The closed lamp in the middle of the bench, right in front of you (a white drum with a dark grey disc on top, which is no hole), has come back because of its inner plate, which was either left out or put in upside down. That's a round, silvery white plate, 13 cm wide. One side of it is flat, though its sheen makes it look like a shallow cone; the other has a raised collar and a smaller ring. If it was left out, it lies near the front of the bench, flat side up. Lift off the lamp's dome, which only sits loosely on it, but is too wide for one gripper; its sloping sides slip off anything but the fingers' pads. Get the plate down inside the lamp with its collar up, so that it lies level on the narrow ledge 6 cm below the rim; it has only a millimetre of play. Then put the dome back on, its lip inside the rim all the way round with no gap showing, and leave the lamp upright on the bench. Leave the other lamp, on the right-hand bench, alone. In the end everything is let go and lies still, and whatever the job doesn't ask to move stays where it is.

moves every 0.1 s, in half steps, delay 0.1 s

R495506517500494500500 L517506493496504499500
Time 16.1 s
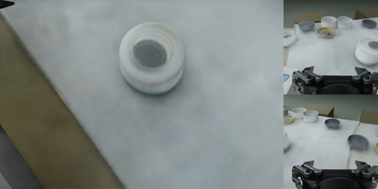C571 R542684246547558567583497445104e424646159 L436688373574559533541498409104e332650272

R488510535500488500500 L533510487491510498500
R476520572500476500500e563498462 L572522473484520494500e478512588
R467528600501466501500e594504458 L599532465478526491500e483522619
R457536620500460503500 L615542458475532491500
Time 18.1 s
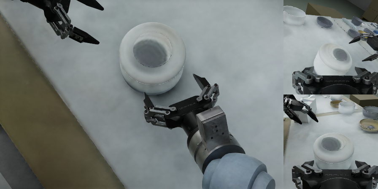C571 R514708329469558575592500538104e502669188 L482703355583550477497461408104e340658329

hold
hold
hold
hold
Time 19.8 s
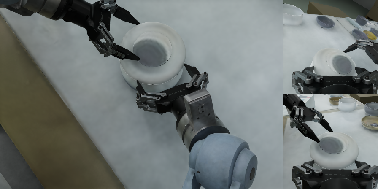C571 R510715337470560574593501537104e500672196 L502711350584552481501464407104e352663339

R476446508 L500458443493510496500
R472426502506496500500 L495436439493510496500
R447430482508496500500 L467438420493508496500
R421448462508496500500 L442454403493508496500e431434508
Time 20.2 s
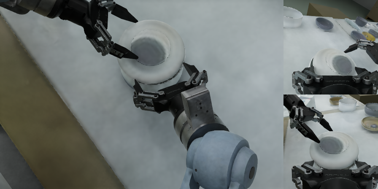C571 R508709335470561574593501537104e500672194 L500704348584551481501464407104e349658342

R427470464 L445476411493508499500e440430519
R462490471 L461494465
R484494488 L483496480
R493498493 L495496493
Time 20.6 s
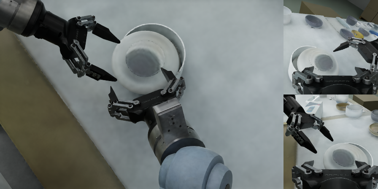C571 R497703330469558575592500539104e496671187 L491700334583550476498460408104e339649344

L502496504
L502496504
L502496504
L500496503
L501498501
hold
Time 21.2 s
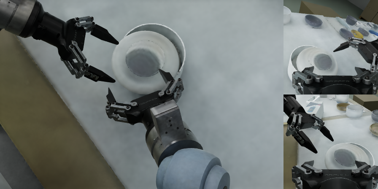C571 R496703329469558575592500539104e495671186 L491700334583550476498461408104e339648344

hold
R514506502 L508502518
R530512503 L516508536
R551518503 L526516561
R561522504 L531520573e538502542
R545522503 L524520557e529492539
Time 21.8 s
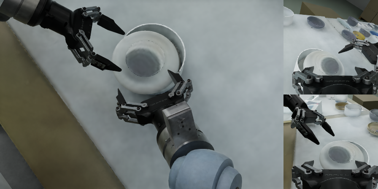C571 R502706330469558575592499539104e497670187 L495701342583549476497460408104e343650346

R526520501 L510520531
R506526503 L503530503
R500534506 L501538499
R499532504 L500538494e507500507
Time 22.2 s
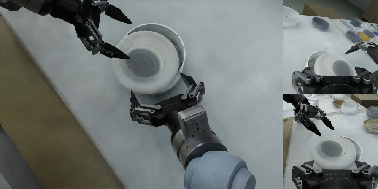C571 R507710330469558575592499539104e498670188 L497705348584550477497461408104e346649350

R499526501 L500530497e506496511
R499516501 L499518501
R497508500 L499508501
hold
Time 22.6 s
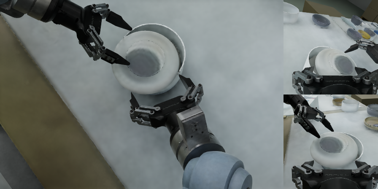C571 R507714331469558575592499538104e498671189 L497710347583550476497460408104e347650351

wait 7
R497500506 L503500497
R495500512 L504502493
R496500510 L507500477
R499500507 L509500465
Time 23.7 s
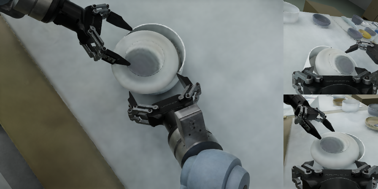C571 R506714332469558575592500539104e497672190 L498710347583550477498461408104e348650351

R495494509 L509494457
R488488511 L506492452e500500500
R487482512 L503488446494504497500e499496504
R487476512 L502484440493508496500
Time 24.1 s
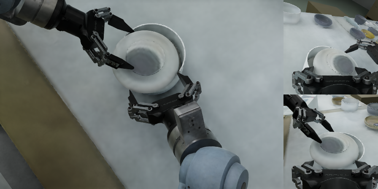C571 R506715332470559575593500538104e497672190 L499711346584552481501464407104e348651350

R487478512 L503484443493508496500
R488478513 L504484445491508498500
R488478513 L504486445491508498500
R488478513 L504486445490508496500
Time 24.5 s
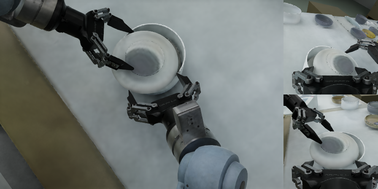C571 R506715332470560574593500537104e497672190 L499711345583552482502465406104e348650351

R489478515 L504486445490508496500
R489478515 L504486445490508496500
R488478513 L504486445490508496500
R488478513 L504486445490508496500
R487470512 L501476445490508496500
R485462511 L498468442490508496500
R467448498 L481452432491510495500
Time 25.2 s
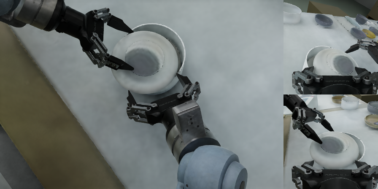C571 R505714331470561574593500537104e497671189 L499710345583552482502465406104e347649351

R452438484 L464444420490510496500
R429448469 L442452405490508496500
R417458458506498500500 L429462396491508495500
R408472450 L419478390490508499500
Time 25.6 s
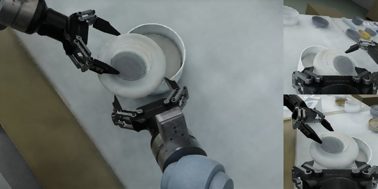C571 R497708325470560574593500537104e494670182 L490704339584551482501465406104e340640352

R408474450504498501500 L419478390490508499500
R412484454506498503500 L422488395491508498500
R417490458507498501500 L426494399491508498500
R439518475507498501500 L448524414490508499500
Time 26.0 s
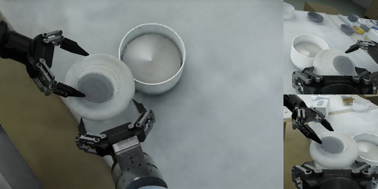C571 R482708314470561574593500537104e484666170 L475704327584551482501465406104e331626352

R460544491 L469548429490508499500
R475568504 L485572441489506498500
R482578514 L494582447489508498500e497582438
R488574516 L499580448489508498500e502580438
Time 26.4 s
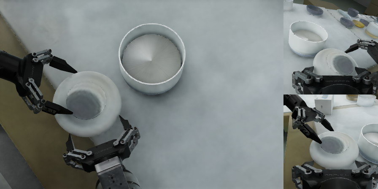C571 R476721310471560574593499537104e479664166 L469717323584552482501466406104e329629347

R487564518 L500574449489506498500
R488534519 L501544450489506498500
R488508519 L500522449489506498500
R491486522507498501500 L503500452490506496500
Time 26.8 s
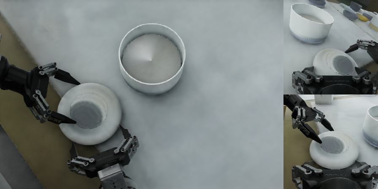C571 R476735309470561574593500537104e477666168 L469731323583552481501465406104e330641339

R491478522507498501500 L501492450490508496500
R497482516507498501500 L500490467491508498500
R500490506507498501500 L498492482491508498500
R506496500506498503500 L496496502491506498500
